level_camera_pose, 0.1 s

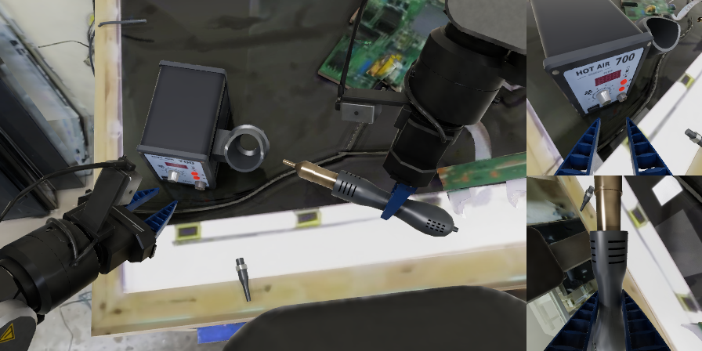R 168 583 154, -22 82 -52, 41 56 72, 26. L -151 653 180, 51 60 61, 81 -9 -58, 32. Camera 720, 0 95 32, 100 0 0
R542646289478582448541556572026 L462663295551560561581491442032

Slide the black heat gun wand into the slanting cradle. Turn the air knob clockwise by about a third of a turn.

R542646289478582448541556572000 L461662294549567556575500433034
